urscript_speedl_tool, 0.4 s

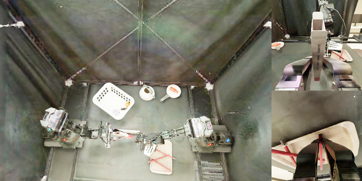R 132 1217 137, 25 96 -14, 46 0 89, 3. L -84 1078 206, 100 5 2, 2 0 -100, 16. Camera 1234, 0 90 44, 100 0 0

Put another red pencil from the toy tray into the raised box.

speedl(in_tool([-0.008, -0.017, -0.192, 0.15, 0.39, -0.16]), a=5) # right
rq_move(255) # right
speedl(in_tool([-0.008, -0.001, 0.020, -0.01, 0.00, 0.00]), a=5) # left
rq_move(254) # left
